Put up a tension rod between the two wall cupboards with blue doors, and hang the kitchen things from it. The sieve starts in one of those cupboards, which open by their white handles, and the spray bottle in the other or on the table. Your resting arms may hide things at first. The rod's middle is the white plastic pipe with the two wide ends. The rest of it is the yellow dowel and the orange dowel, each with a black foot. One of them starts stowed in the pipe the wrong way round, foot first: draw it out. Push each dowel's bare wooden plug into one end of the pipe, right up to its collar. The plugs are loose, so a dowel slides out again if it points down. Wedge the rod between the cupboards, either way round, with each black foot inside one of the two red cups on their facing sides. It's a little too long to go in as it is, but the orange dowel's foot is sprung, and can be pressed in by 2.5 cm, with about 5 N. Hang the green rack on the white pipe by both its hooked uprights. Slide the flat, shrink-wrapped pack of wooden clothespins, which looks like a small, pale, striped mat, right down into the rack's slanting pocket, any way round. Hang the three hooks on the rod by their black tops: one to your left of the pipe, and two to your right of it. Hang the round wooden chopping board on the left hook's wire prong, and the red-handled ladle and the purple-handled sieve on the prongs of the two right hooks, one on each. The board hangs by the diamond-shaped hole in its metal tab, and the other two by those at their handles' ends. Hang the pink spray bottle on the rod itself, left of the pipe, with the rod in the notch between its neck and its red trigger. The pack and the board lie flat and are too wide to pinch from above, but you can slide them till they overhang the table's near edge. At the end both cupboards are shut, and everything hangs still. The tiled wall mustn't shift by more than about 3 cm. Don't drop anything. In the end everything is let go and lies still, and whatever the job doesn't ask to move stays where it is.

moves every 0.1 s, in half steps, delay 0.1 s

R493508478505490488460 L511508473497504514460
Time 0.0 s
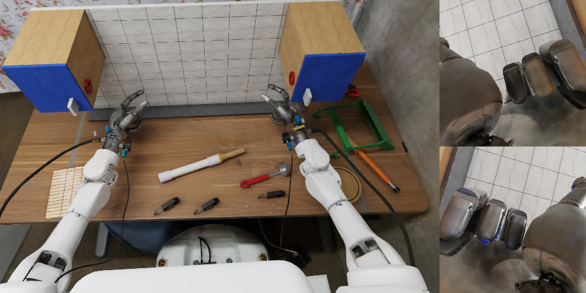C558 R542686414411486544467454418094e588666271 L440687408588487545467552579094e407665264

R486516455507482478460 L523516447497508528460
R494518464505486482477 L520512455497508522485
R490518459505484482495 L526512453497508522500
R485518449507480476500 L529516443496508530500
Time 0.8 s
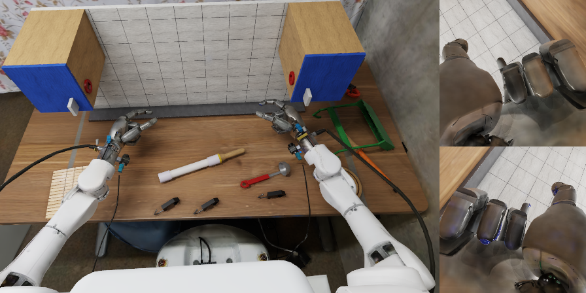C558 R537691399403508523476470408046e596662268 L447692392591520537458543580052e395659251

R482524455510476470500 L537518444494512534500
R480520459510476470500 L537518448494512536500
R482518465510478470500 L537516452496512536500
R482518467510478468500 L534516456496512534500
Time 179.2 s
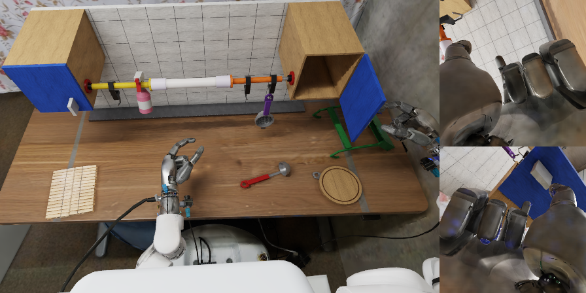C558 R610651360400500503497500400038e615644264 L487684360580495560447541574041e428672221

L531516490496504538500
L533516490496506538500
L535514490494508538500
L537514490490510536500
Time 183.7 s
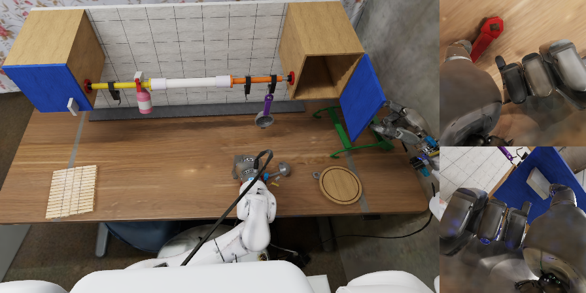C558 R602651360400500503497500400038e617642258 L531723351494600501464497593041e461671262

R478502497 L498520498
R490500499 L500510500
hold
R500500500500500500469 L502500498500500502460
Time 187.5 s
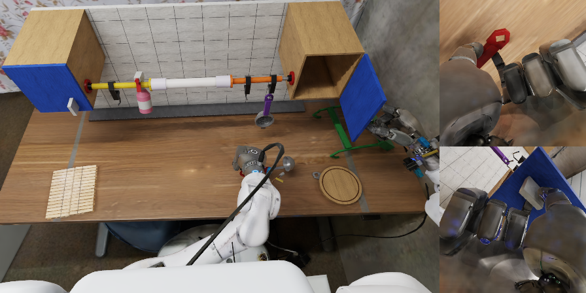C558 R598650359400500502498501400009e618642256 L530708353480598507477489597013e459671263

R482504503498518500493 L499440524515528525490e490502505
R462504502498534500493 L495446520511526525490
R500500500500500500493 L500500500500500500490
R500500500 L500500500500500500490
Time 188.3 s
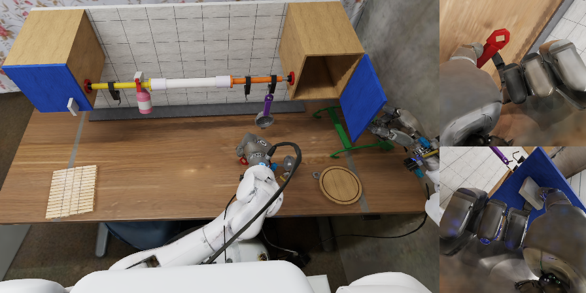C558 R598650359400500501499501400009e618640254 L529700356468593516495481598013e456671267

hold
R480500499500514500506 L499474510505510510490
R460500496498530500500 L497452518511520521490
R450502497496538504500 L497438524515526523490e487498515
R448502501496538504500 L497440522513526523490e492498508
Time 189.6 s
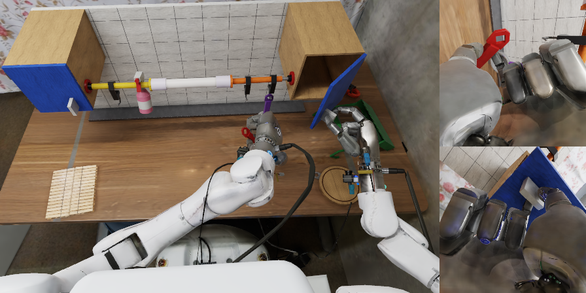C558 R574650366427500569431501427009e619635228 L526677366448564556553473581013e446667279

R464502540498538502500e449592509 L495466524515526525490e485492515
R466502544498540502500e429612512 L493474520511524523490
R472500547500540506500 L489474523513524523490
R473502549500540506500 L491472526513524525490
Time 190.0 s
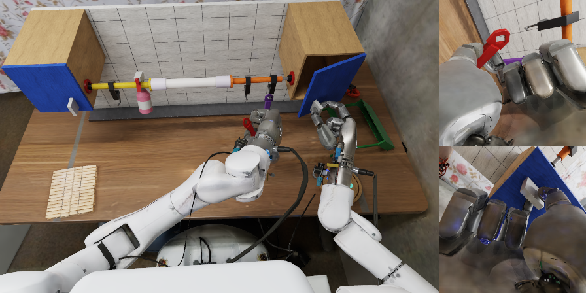C558 R568650372446500584416502446009e610650231 L526673369449551569569476568013e442665284

R477502553500540504500e373614546 L493474524513524525490
R481502555500540504500e338610542 L495476524515526525490
R490504538498522506500 L493482524515526525490e470476531
R495504518498506506500 L495482522513524525490e472474531
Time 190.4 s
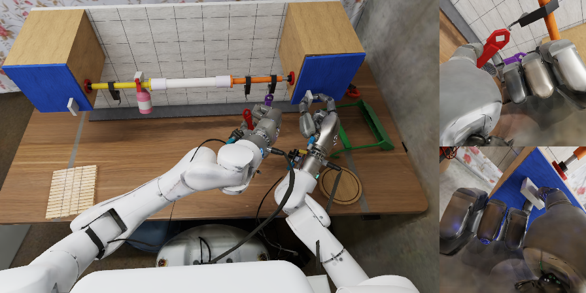C558 R564650381471499596404501471009e588669238 L524669374455536582584484552013e435659292

R500504506500500500527e463514488 L495486522513524525490
R500504506500500500527e455516482 L493486524513526525490
R509504476498500504513 L493494522513524525490
R520504457 L493496520513522523490
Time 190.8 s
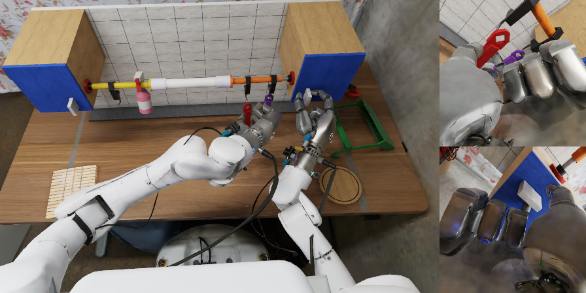C558 R564651381472499596404500472031e579672235 L523666379468520593594498533013e428653298

R516502461e477496445 L497500512507516516490
R510502466e463500448 L497500512505512512490
R514504469 L499500512507512510490
R512502471 L493504512505510512490
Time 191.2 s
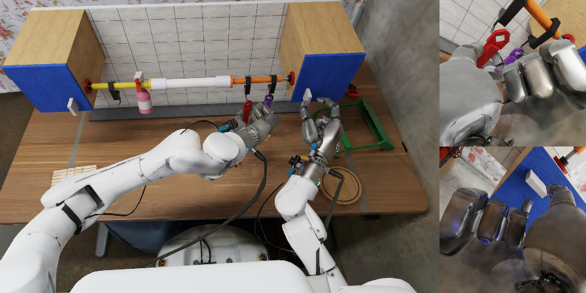C558 R566651374471500596404500471031e576671227 L523667381475513596597505524013e423648302

R507500476e466498464 L498504506503508510490
R505500482e456500466 L500500506504506506490
R509504484 L498502506504504506490
R505500490 L497504510505510510490
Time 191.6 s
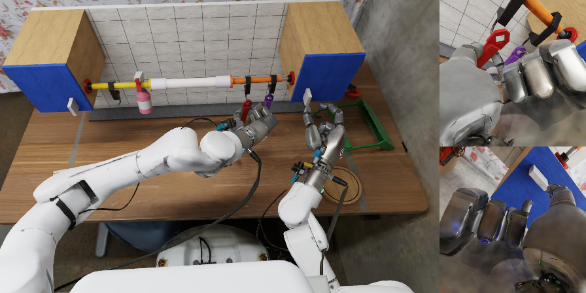C558 R568651369472500596404500472031e571671220 L522667382480508598598511519013e420644304

Re472502491 L495506514507514514490
Re464504492 L493508516507514516490
L497504510505510510490
R504502500 L498502506502504504490
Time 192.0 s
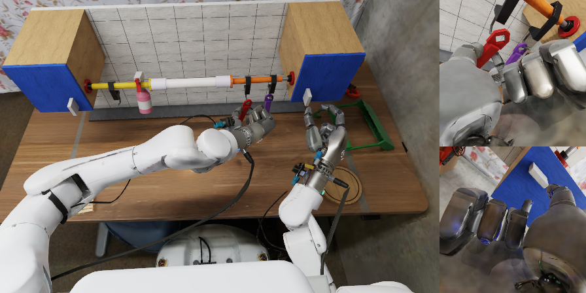C558 R568650369472500596404500472031e567671218 L522668384489503599598520510013e418640306

R500502502
hold
hold
hold
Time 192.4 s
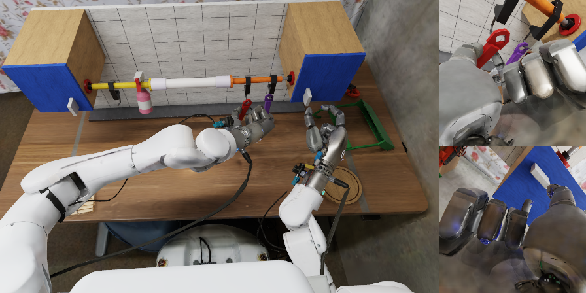C558 R568651369472500596404500472031e567671218 L522668384490503599598520510013e417639306

hold
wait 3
L499506510496506504490
L499512520492510508490
L491506528496506506490
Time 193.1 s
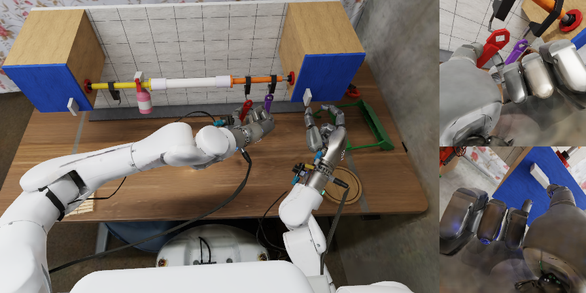C558 R568651369472500596404500472031e567671218 L522670385493505600597521506013e417638307

L493500526
L495502522
L497502522
L499506518
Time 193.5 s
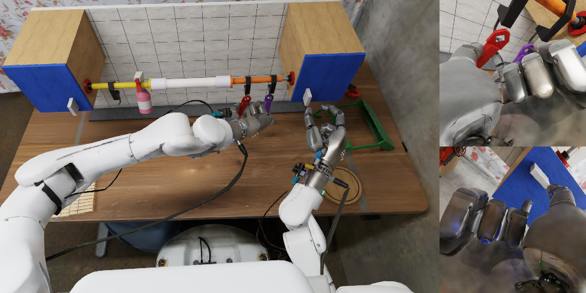C558 R568651369472500596404500472031e567671218 L521670390494506600597523504013e416635309

L499510516
L499514512
L497514510
L500514508
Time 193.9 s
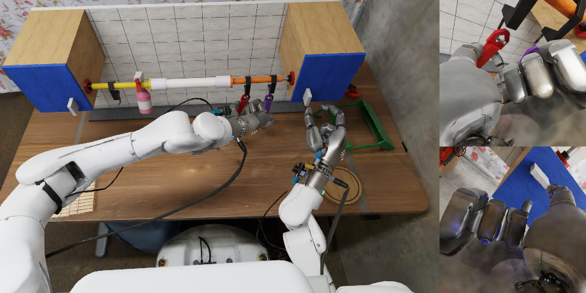C558 R568651369472500596404500472031e567671218 L521672393494506600597523504013e416635309

L504512506503500486490
L508510504507500472490
L504516500510500466490
L506518496508502464490
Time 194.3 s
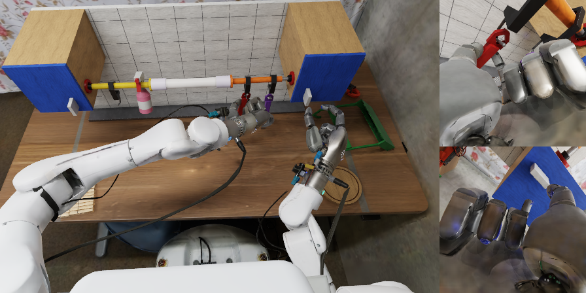C558 R568651369472500596404500472031e567671218 L523672395495500600600506505013e413639305

L502516496503500480490
L496514498
hold
hold
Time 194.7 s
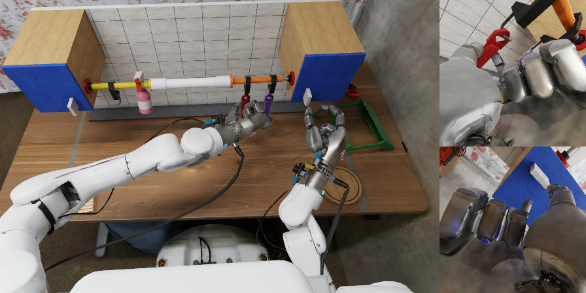C558 R568651369472500596404500472031e567670218 L523674395496500600600498504013e411643301

hold
R499504490489498489525 L500500500500500500527
R499508482477494479525 L500500500500500500527
R501508474473492477511 L501500480500500500519
R501510474473494477500 L502500460
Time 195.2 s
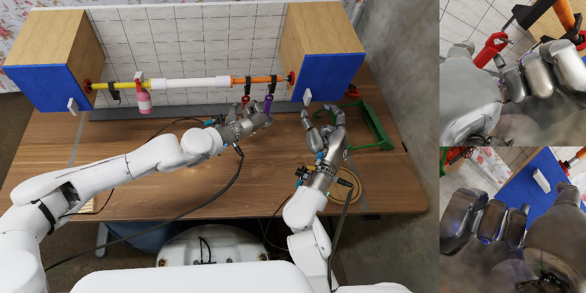C558 R567653367469516594406507468054e571668215 L523674394495499600600498505035e410643300

R505516480475496479500 L503502436
R507522484475496483500 L504504424
R509518488481496487500 L506506432
R514524491481498487500 L485502443493502488500
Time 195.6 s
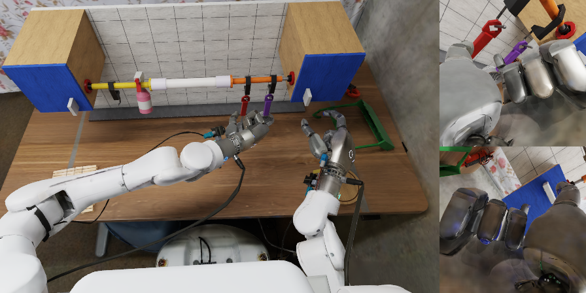C558 R568657364469536588408513463054e578666212 L523674382495499600600497505035e406645296

R520538493475500485500 L459496448489500479500
R518532495481500487500 L458496462491500482500
R520532497481500489500 L458492466489502479500
R530546496475502487500 L444490469485500473500
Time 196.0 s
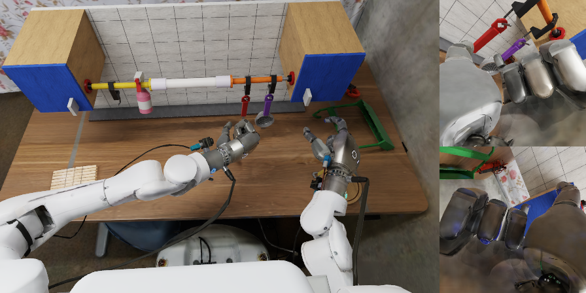C558 R572666362473552581409515461054e583664214 L515673373496508600599484505035e397645287

R526534497481502489500 L451492479489498479500
R528534497480504491500 L455492480491500480500
R536546494476506493500 L447490473487500475500
R530542496480506493500 L447494479489498479500
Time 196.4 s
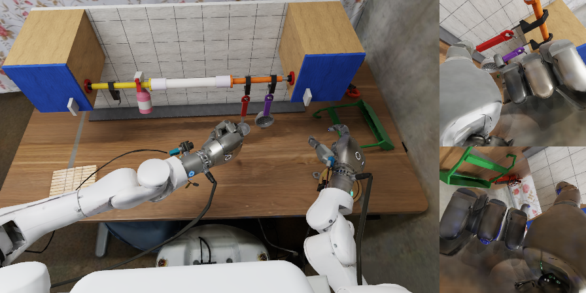C558 R578674361479565573409514461054e588664218 L505672370497516599595470508035e388642279

R532544496480506493500 L455492478491500480500
R536552496476508495500 L451494475487500475500
R538550496476508495500e506508534 L447496477487500477500
R538546496478510495500e500510534 L449494477489500479500
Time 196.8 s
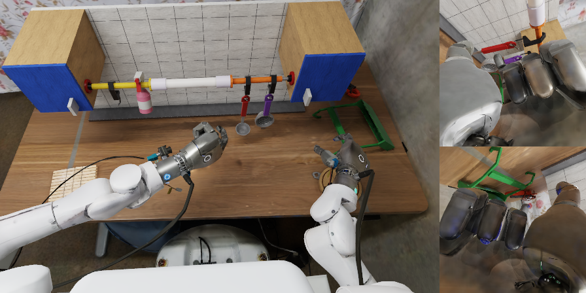C558 R587684360487578561408513464054e592664226 L494670365500525597588454512035e379635268

R538558492478512499500 L449492475489498477500
R536556494478512499500 L451494477489498477500
R540554498480514499500 L449496475487500477500
R534564500478516503500 L443496475487500477500
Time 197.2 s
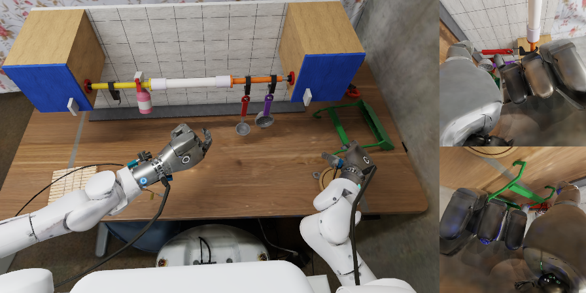C558 R595695359493586550405509471054e590667233 L483669360505533594579441517035e374627260

R532560500478514503500 L449496477489500479500
R529558514480516505500 L449496475489500477500
R529554520482518505500e447526559 L447498475487498477500
R523548523486518505500e451520560 L449502479489498481500
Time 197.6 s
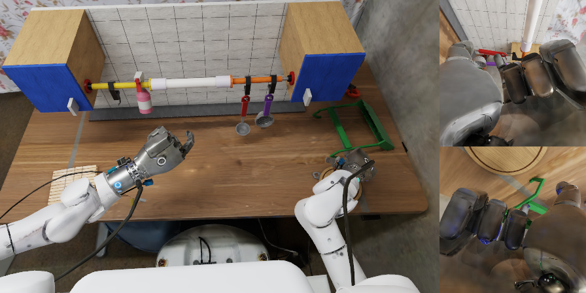C558 R602707360496593537402504481054e582672241 L472667356510539591567430523035e370620254

R513528515492510506500 L473502487495500490500
R513518515494508504500 L474496491496500492500
R517518515494510502500e464510534 L472494493495500490500
R513518517494510502500e452510534 L472494493496500492500
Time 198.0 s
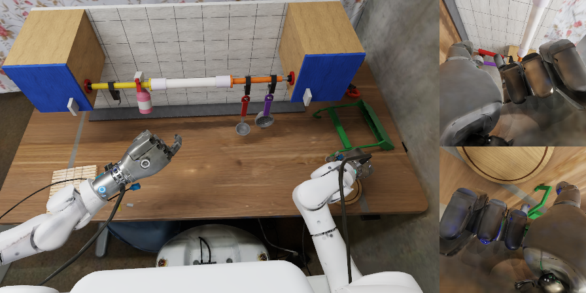C558 R605711363497595532401501488054e576674249 L467667353514543589561425527035e370618248

R505522512494508506500 L478494495496500494500
R509514511494506504500 L482498495496500494500
R509508511496506500500e463504520 L486498495
R509508511496506500500e451506517 L486500493498500496500
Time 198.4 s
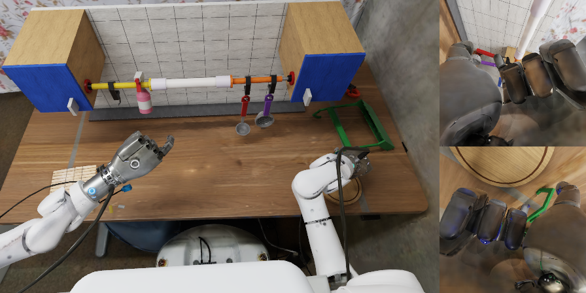C558 R607714365498596528400500492054e570675254 L463666352516544588557423528035e370617244

R504516506496506504500 L486498493496500494500
R510512507498506504500 L486500495496500494500
R506506504e475502511 L492500498
R504502502e478502505
